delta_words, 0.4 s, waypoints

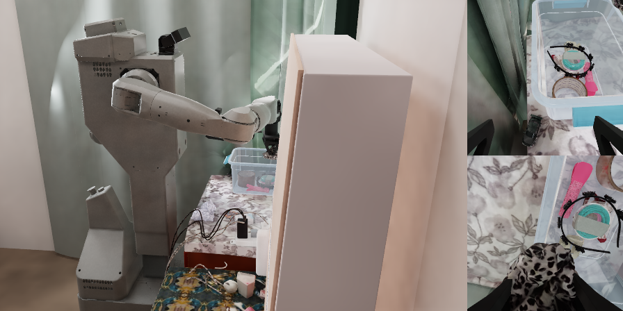R 164 658 1836, 1 100 0, -5 0 100, 46. L -46 647 2055, 83 53 -16, -20 1 -98, 89. Camera 873, 0 34 94, 100 0 0

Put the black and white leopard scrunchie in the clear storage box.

R right 43 down 70 away 59 cw 9 close 44 L right 0 tipaway 0 close 1
